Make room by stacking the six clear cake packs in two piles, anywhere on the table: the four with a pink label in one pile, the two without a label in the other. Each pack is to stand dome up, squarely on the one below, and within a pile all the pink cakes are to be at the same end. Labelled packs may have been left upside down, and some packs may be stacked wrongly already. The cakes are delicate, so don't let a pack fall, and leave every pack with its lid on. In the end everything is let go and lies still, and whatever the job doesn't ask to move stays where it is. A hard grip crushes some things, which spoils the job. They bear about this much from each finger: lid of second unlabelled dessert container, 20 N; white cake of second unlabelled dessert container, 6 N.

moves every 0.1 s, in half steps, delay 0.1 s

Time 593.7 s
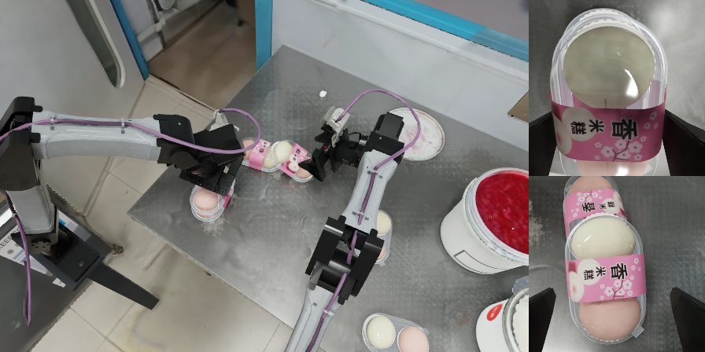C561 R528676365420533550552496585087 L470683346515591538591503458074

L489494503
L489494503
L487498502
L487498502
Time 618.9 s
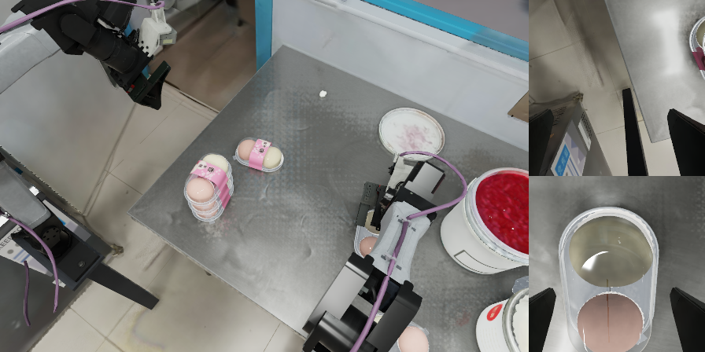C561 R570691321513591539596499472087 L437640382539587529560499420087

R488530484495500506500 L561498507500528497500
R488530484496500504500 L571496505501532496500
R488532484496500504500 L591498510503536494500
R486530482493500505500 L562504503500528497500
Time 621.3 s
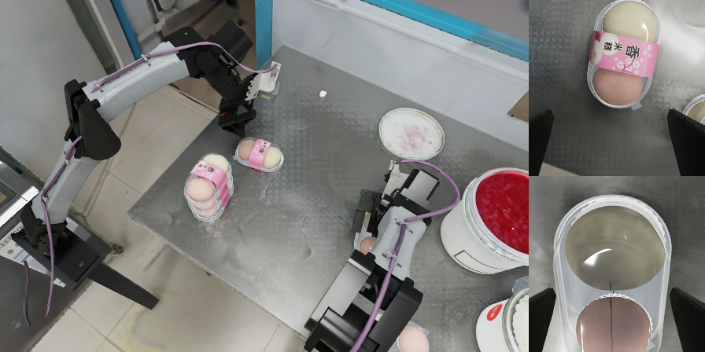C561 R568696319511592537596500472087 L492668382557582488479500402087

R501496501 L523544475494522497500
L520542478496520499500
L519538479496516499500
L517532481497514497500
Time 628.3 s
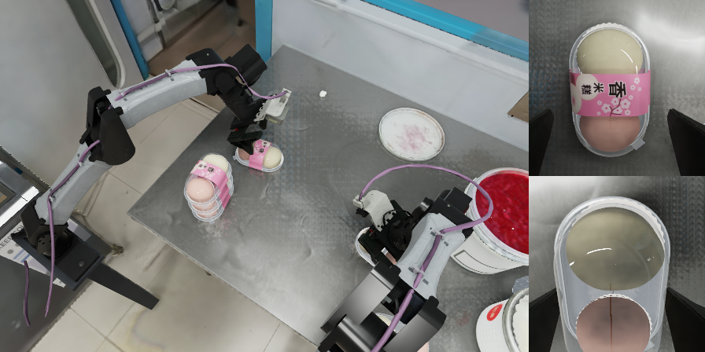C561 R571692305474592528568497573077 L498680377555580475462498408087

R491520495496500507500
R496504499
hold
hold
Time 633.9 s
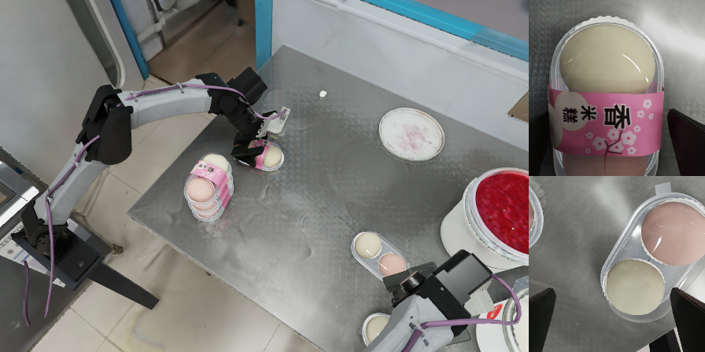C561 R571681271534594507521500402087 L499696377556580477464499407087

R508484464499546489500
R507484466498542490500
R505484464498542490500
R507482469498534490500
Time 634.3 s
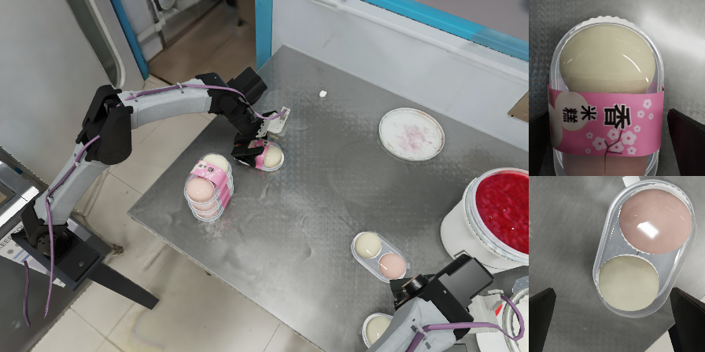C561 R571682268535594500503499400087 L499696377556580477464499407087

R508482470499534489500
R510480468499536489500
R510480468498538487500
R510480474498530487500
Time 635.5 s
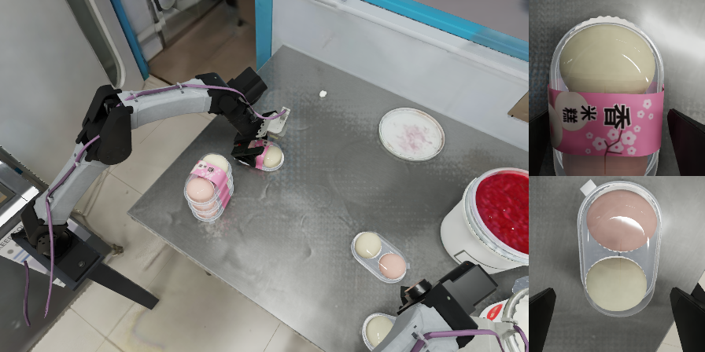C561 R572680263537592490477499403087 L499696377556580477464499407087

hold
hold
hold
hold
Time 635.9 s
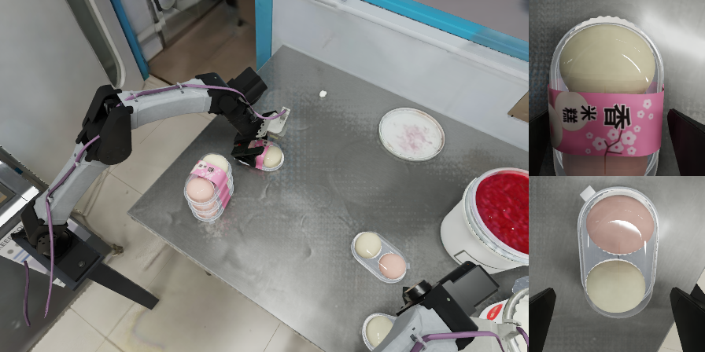C561 R573679263539592489476499403087 L499696377556580477464499407087

R497504500
R497504500
R497504500
R497504500
R497504500
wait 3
L500500500500500500495
L500500500500500500495
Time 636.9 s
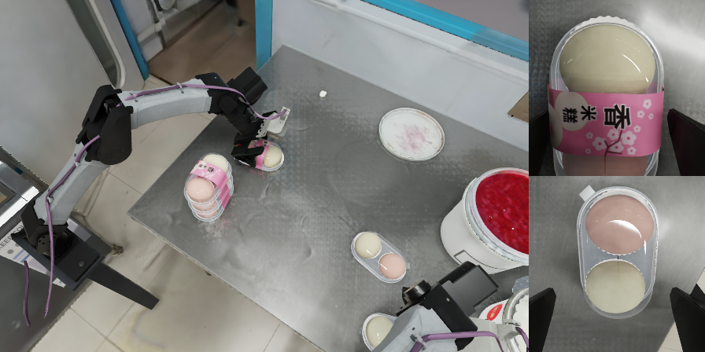C561 R573679263539592489476499403087 L499696377556580477464499407086

L500500500500500500490
L500500500500500500490
L500500500500500500490
L501498501500500500490
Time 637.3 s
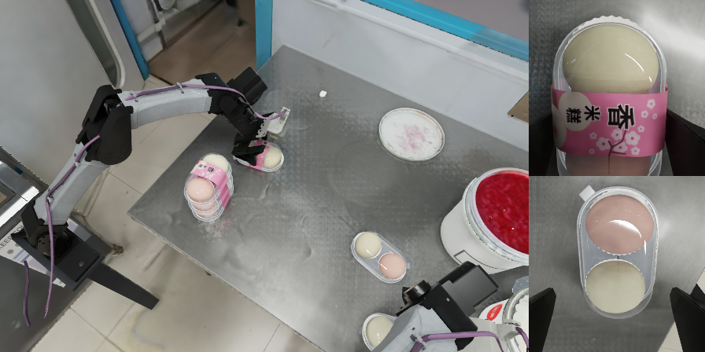C561 R573679263539592489476499403087 L499696377556580477464499407077

L501498501500500500490
L501498501500500500495
L501498501500500500495
L503492503500500500495
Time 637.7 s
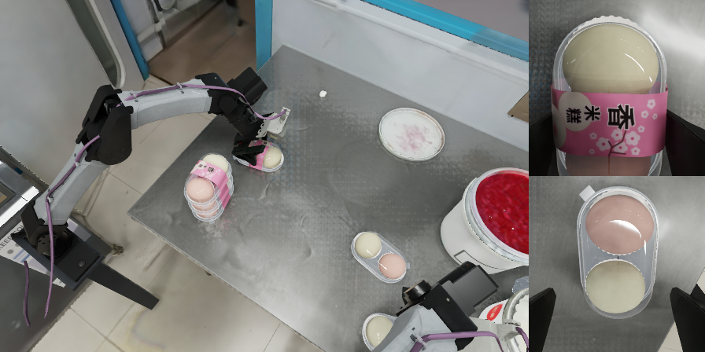C561 R573679263539592489476499403087 L499696377556580477464499407076

L506488505500500500505
L509476505
L513468509
L510458507501492499500
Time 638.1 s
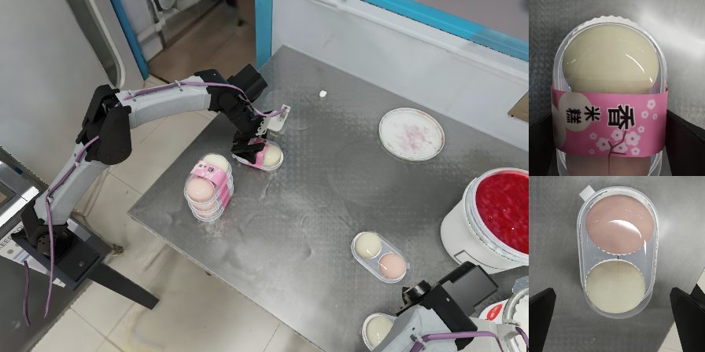C561 R573679263539592489476499403087 L498693377555580477464498407076

L510448507501482499500
L507426504501468499500
L506398503501454496500
L503366500503446494500
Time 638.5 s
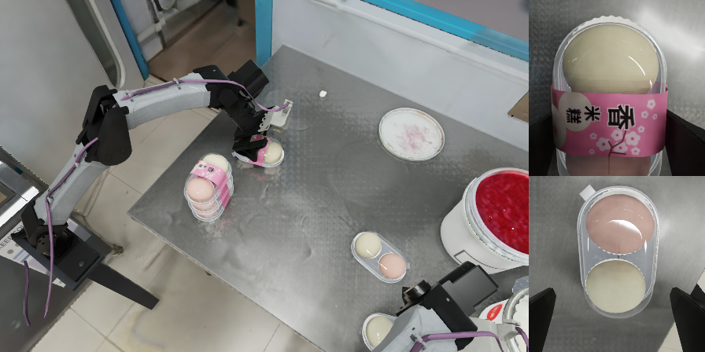C561 R573679263539592489476499403087 L499689377555581481472496404076

L500356497504442493500
L492368490501438496500
L487384488499436499500
L484390482501436499500
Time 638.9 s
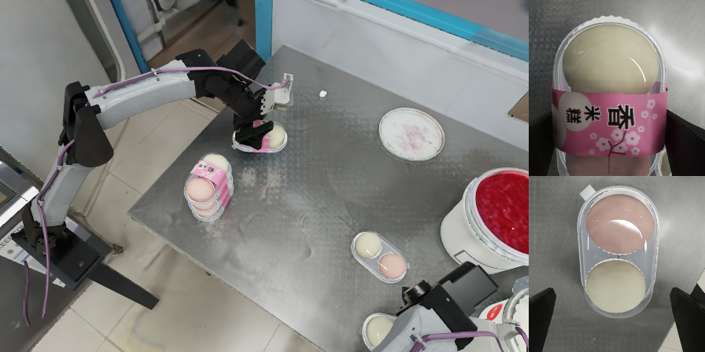C561 R573679263539592489476499403087 L499670374559581497497498400076

L485384481504434496500
L482378473507434493500
L479374467507432490500
L473388462508434488500
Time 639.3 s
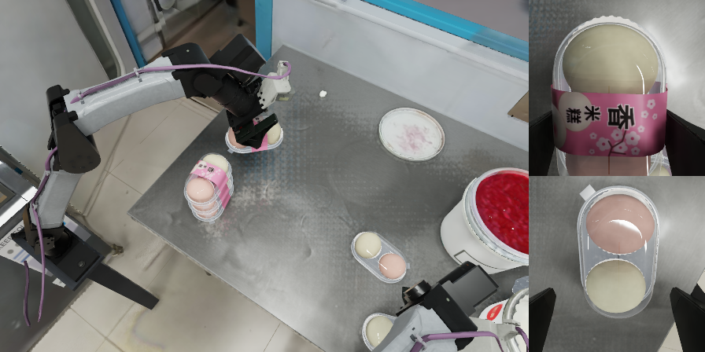C561 R573679263539592489476499403087 L496658367554583512525498403076

L470402459509434490500
L473430473508446491500
L467456468505446494500
L464472462506444497500
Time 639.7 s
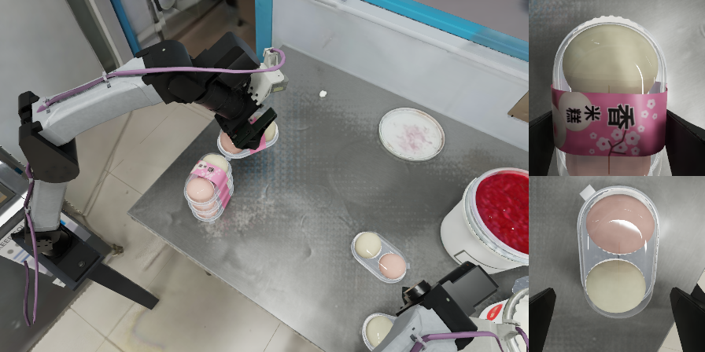C561 R573679263539592489476499403087 L494645357552581527548499412076

L464482468504452498500
L466484461506450497500
L460492458507446495500
L463494469507452495500
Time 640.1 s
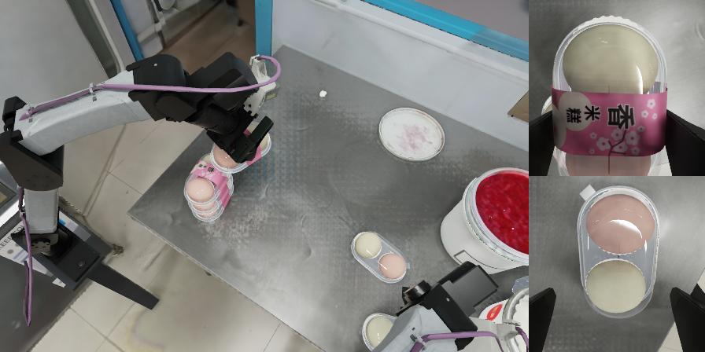C561 R573679263539592489476499403087 L489644348544582537565500424076

L469498472507454495500
L469502480507454495500
L469508483508456497500
L477504484508462494500
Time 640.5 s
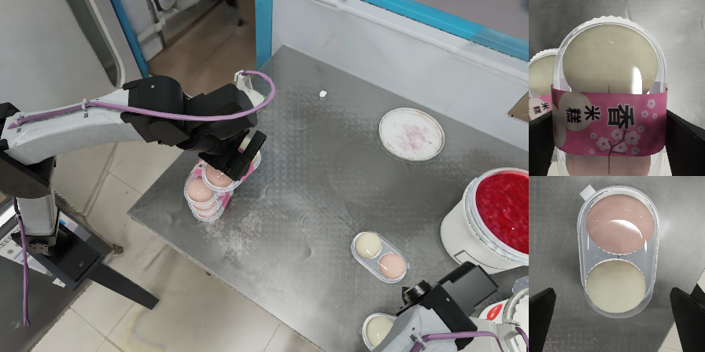C561 R573679263539592489476499403087 L485646340535582544577501437076

L478502491508466494500
L479498500510470492500
L480498504510474495500
L485498505510478495500
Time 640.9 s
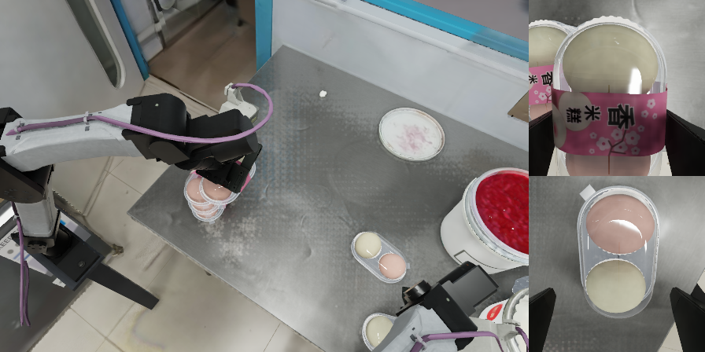C561 R573679263539592489476499403087 L483649335530582548584501446076

L486498504508480497500
L486500504508482497500
L486502504510482498500
L488500508510486498500
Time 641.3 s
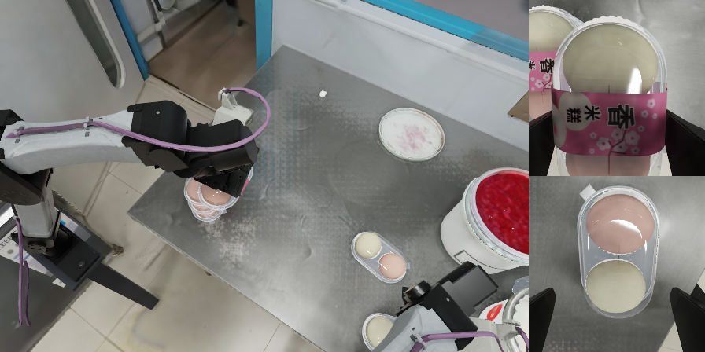C561 R573679263539592489476499403087 L482650333527582551588500453076

L489496512510490498500
L491494516508492500500
L491490516508494500500
L492490517510494498500
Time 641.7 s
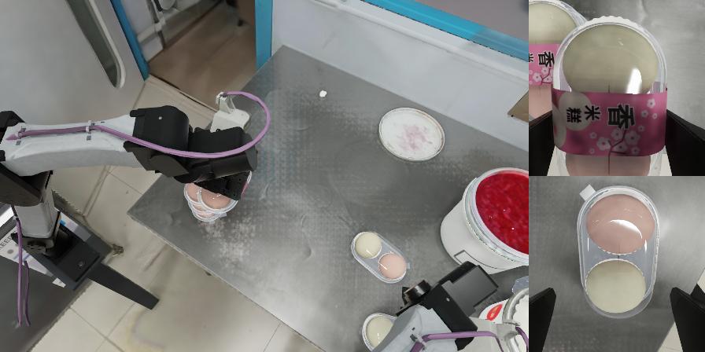C561 R573679263538592489476499403087 L482651332526582552590500456076

L492490517510494498500
L492490515507494498500
L496492510504496498500
L497496506
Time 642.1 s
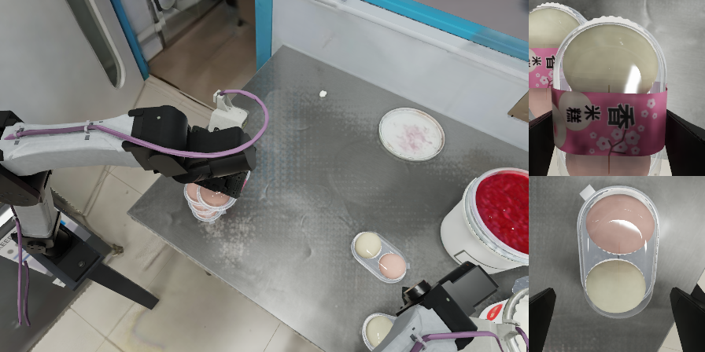C561 R573679263538592489476499403087 L481650334525580555590501457076

L499498504
hold
hold
L485500513500510500500
L470502527500520500500
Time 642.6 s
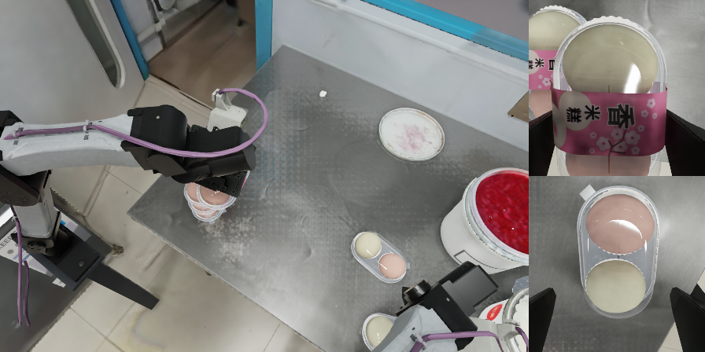C561 R573679263538592489476499403087 L481650334525579555591501458076

L452504541500530503500
L447504546499534507500
L455510535498536509500
L470524521496536510500
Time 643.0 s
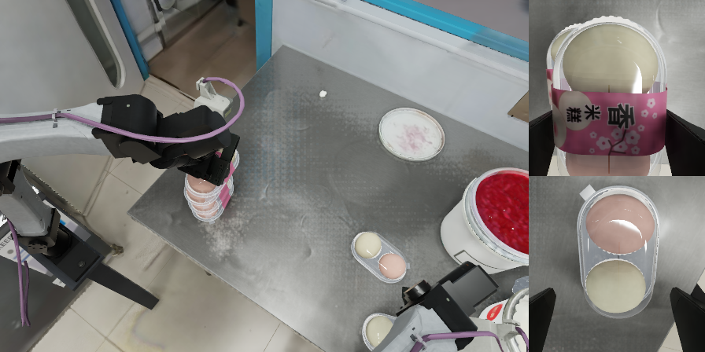C561 R573679263538592489476499403087 L474649341533577554587498450076

L479536511496534510500
L486538506495530509500
L490532502496524507500
L497526500496518504500
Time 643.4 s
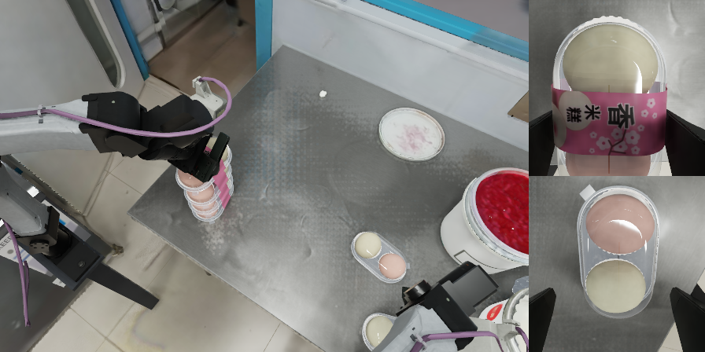C561 R573679263538592489476499403087 L469652344537578550580501440076

L503524497496514502500
L506524497496512502500
L506522497496510502500
L506522497496508502500
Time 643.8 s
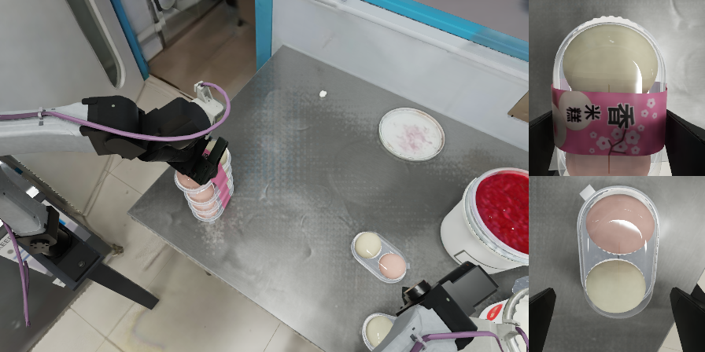C561 R573679263538592489476499403087 L468655344539579548577502436076

L504520498496506502500
L504516498496506502500
L504512498496506499500
L507510498496504499500
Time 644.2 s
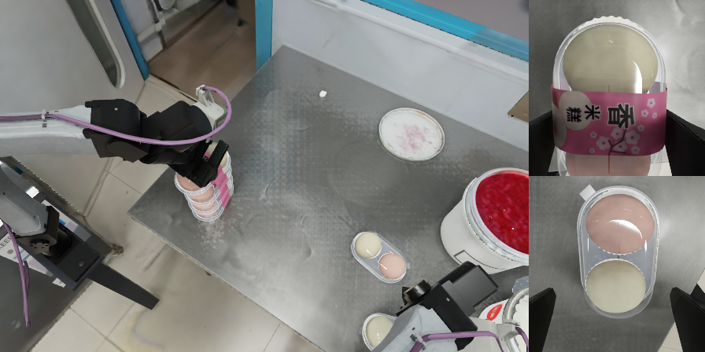C561 R573679263538592489476499403087 L468657344539579548576502435076

L506508497494504500500
L507508498494504500500
L507508498494504500500
L506506500
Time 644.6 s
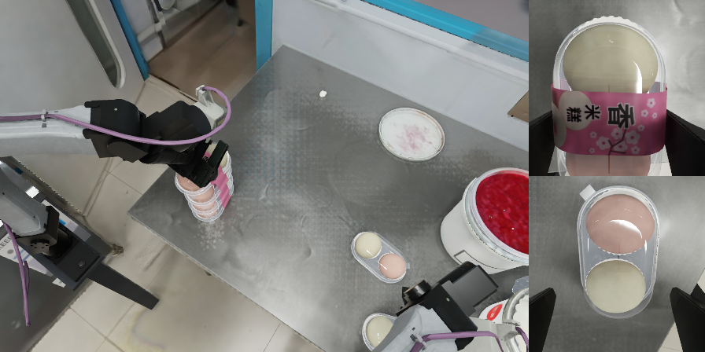C561 R573679263538592489476499403087 L468657344539579547576501435076

L507506498
L506504500
L506504500
L504504501
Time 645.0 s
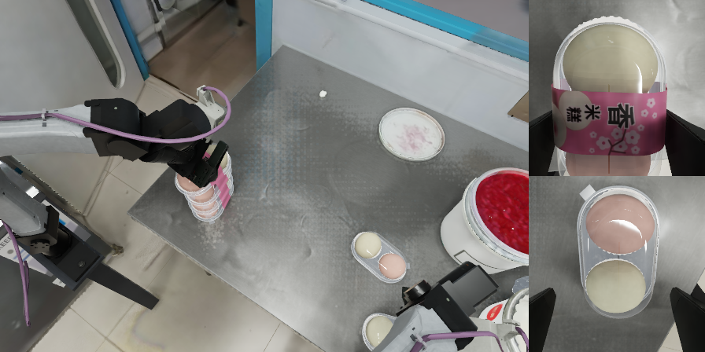C561 R573679263538592489476499403087 L468657344540580545575500434076

L503504503
L503504503
L503504503
hold
hold
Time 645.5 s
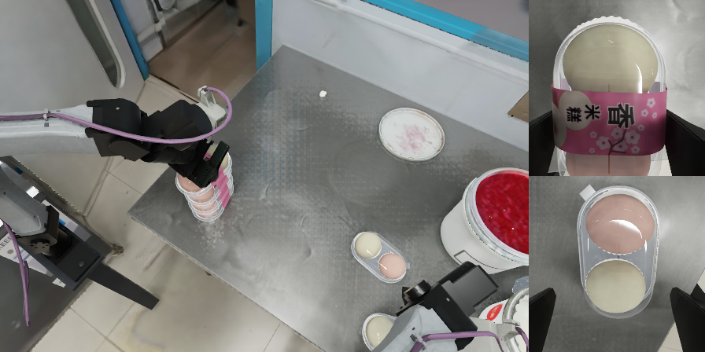C561 R573679263538592489476499403087 L469658344540580545575500434076

L501496501
L501496501
L501496501
L503496500
L503496500
L503490500
L501486501
L499484501501490499500
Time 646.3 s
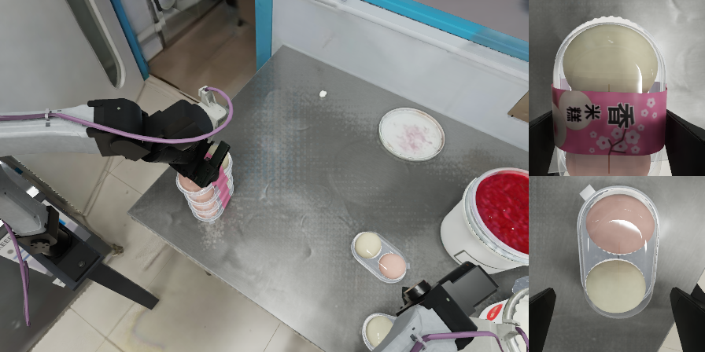C561 R573679263538592489476499403087 L469657344540580545575500434076

L493488502501480501500
L493494505501466501500
L495498506503458500500
L497502506503460497500
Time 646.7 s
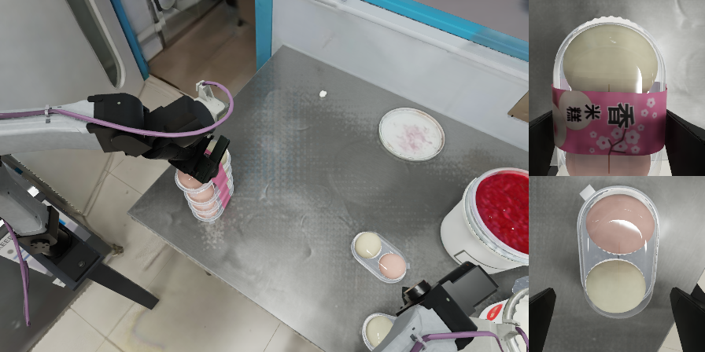C561 R573679263538592489476499403087 L468656345534581548581501441076

L499502501503468497500
L499504499503478497500
L500504497503486497500
L498508496504492498500
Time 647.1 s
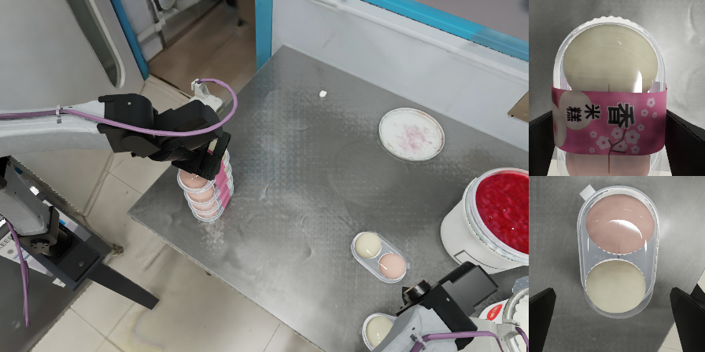C561 R573679263538592489476499403087 L468657347528580553588500453076

L497510494
L497510494
L494512492
L491512492
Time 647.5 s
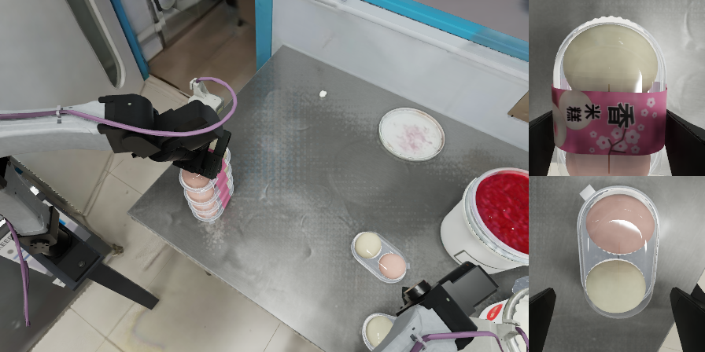C561 R573679263538592489476499403087 L469656347528579554589499455076

L491514492
L493514493
L491514495
L493510496
L494506497
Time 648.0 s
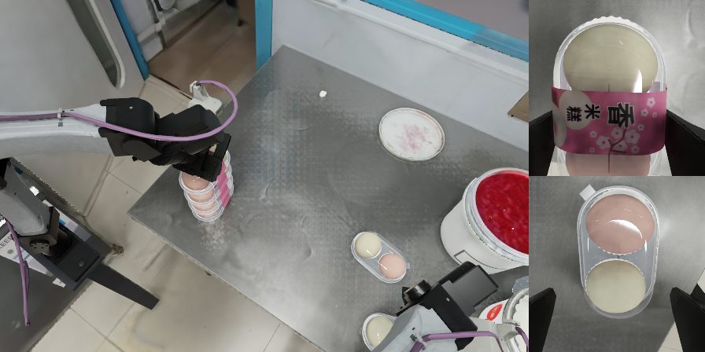C561 R573679263538592489476499403087 L469657346527579555589500455076

L496502499
hold
hold
hold
L499500499499500501514
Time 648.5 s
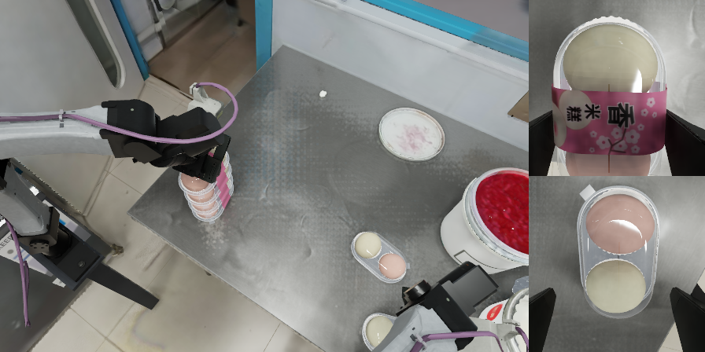C561 R573679263538592489476499403087 L468658346526579555590501456076

L500498500500500500512
L500498500500500500508
hold
hold
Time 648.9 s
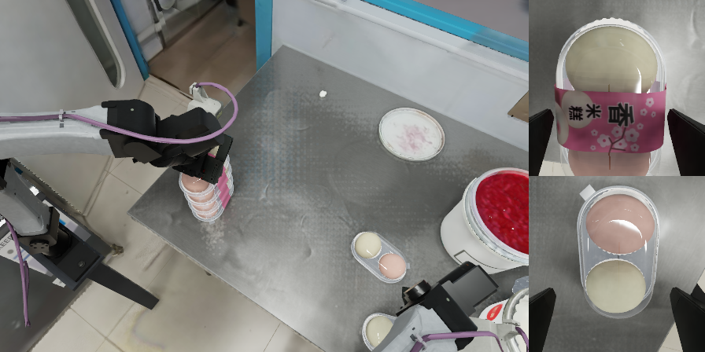C561 R573679263538592489476499403087 L468658346526579555590501456087

hold
R501518496 L503494500
R501538493501502501500 L506488500
R497556489 L509480502
R495566487497502506500 L514472502
R495556490 L514464502
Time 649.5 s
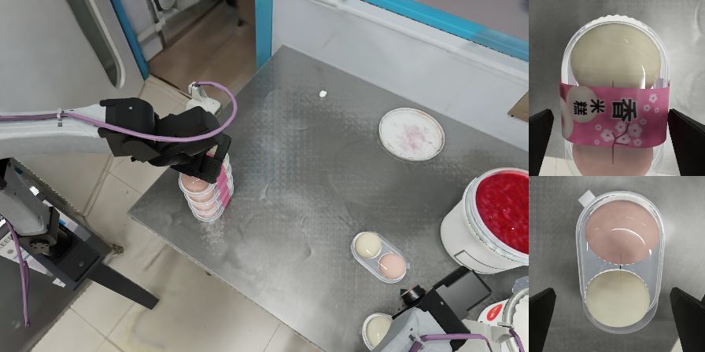C561 R573685263539591490475500403087 L467657346525580555590502456087

R495546493 L514462502
R497530494 L514454502
R498522493 L514452502
R498516493 L514454502
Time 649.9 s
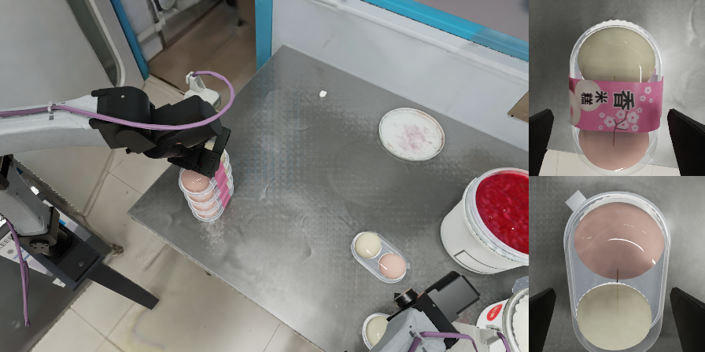C561 R573692262538592489475499403087 L467650346525580555590502456087

R500512494 L514466502
R498512496 L511474502
R500510494 L510478501
R498510496 L510478501
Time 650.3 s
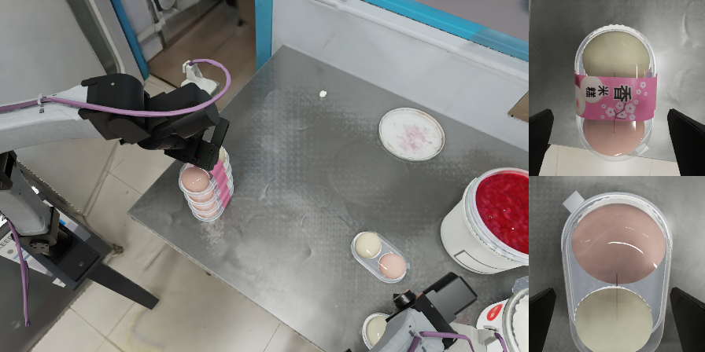C561 R573694262538592489475499403087 L467644346525579555590502456087

R498508496 L510478501
R498508496 L510480501
R498508496 L510482501
R500508494 L510484501
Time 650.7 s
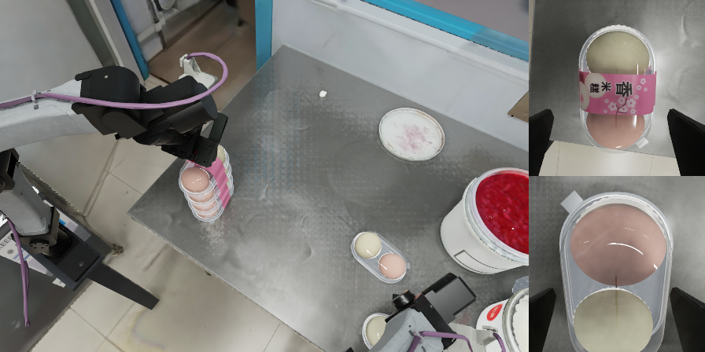C561 R573695262538592489475499403087 L467641346526579555590502456087

R498508496 L510490501
R498506496 L511494499
R498504496 L510498501
R500504494 L510498501
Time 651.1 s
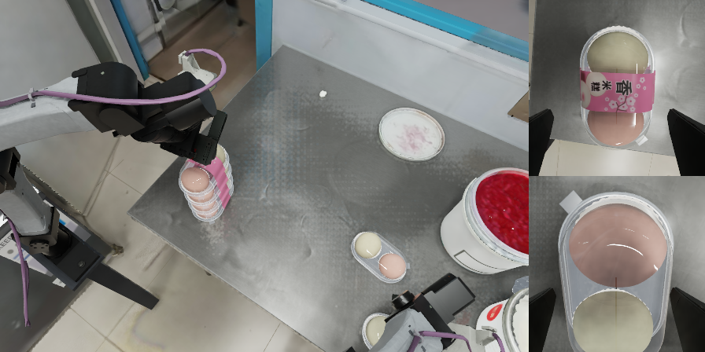C561 R573695262538592489475499403087 L467640346526579555590502456087

R500504494 L510498501
R500504497 L510498501
L508500500
L506500500
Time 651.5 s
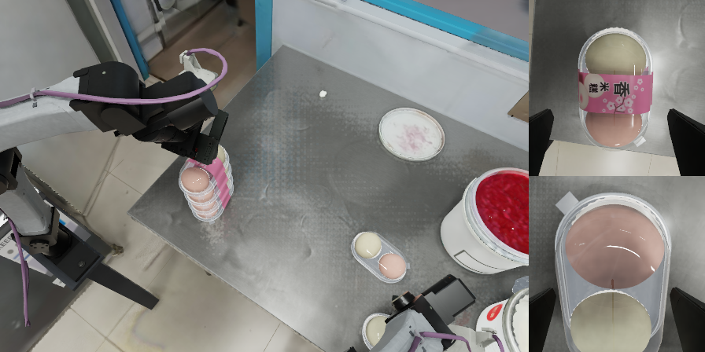C561 R573696262538592489475498403087 L468639346526579555590501456087

L504500498
hold
hold
hold
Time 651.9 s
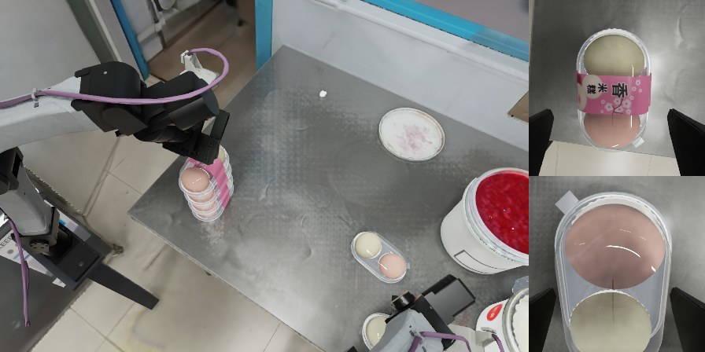C561 R573696262537592489475498403087 L468639346526579555590501456087

hold
R501498499501500499495
R501500499500500500495
R499500499500500500492
R497498500500500500492
R497498500500500500492
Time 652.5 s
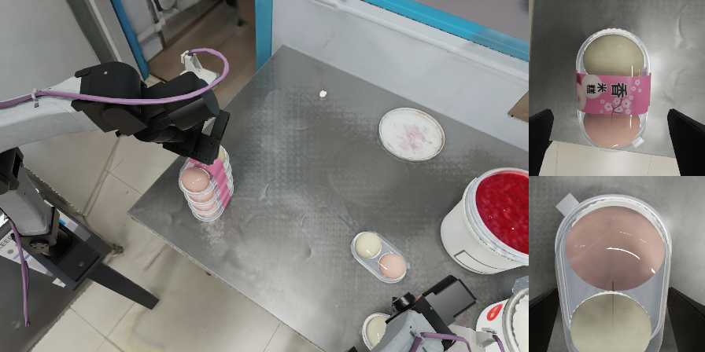C561 R573696262538592489475499403080 L468639346526579555590501456087

R497498500500500500492
R497500500500500500495
R499498499500500500495
R501494501500500500506
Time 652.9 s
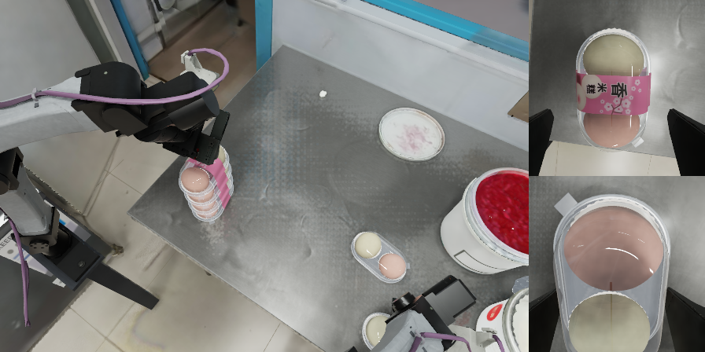C561 R573696262538592489475499403077 L468639346526579555590501456087

R503490503
R504478504
R507468504
R512446511503504497500
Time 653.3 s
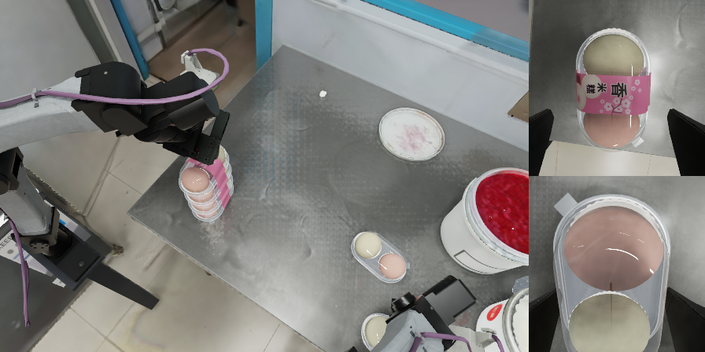C561 R572696261536593488475497403077 L468639346526579555590501456087

R519428517504508493500
R526410548506518487500
R529402572509526481500
R529416591509532481500
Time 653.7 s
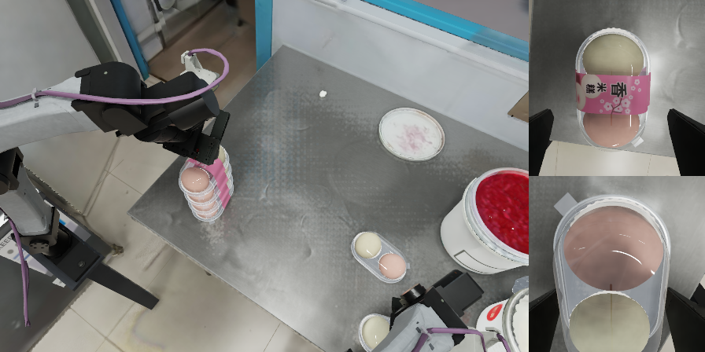C561 R569688262530594484472493404077 L468639346526579555590501456087

R526438594508536483500
R521458590504538487500
R517466591502540486500
R520466597503540484500
